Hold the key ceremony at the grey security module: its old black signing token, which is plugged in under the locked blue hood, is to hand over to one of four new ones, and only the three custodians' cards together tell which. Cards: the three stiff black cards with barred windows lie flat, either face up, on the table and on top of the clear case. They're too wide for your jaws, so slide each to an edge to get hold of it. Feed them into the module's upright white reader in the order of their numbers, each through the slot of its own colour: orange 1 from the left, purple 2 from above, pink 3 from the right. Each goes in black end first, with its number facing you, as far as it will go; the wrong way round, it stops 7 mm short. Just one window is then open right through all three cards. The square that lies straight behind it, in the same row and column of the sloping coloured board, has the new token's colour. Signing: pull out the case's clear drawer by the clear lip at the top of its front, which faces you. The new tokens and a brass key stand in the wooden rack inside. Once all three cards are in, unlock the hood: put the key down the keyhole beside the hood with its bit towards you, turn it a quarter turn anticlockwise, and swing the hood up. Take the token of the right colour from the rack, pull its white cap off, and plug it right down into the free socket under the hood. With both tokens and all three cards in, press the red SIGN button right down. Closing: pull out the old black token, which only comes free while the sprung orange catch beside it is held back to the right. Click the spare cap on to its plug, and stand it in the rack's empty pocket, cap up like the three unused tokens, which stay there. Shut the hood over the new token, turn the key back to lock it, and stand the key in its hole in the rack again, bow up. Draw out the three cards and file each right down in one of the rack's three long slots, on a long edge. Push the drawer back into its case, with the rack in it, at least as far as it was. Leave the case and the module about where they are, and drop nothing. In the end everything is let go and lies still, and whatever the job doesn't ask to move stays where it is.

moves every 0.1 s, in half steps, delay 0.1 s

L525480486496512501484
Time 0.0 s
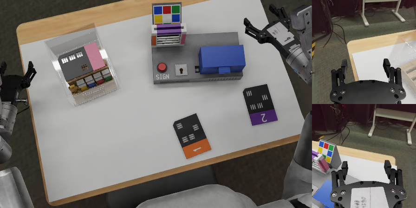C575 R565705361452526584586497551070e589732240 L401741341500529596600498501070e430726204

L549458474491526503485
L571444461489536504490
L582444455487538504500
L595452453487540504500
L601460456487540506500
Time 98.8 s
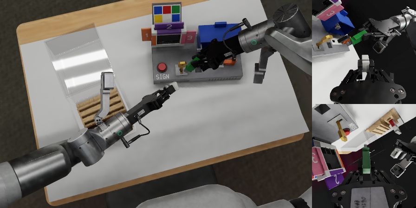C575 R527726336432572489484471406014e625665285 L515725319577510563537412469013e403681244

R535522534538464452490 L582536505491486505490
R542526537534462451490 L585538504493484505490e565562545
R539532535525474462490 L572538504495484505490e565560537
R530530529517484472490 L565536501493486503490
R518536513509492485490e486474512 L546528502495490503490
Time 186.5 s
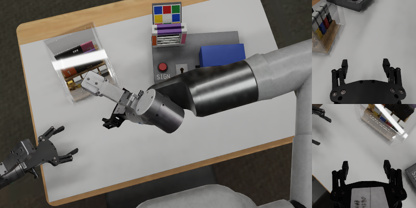C575 R472725303453585524544500590069e578665310 L440750288577534554558500418068e391666201

hold
hold
hold
hold
hold
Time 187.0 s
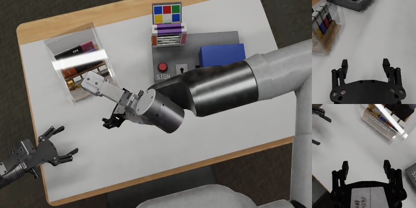C575 R472725303453585524544500590069e578665310 L440750288577534554558500418068e391666201

done
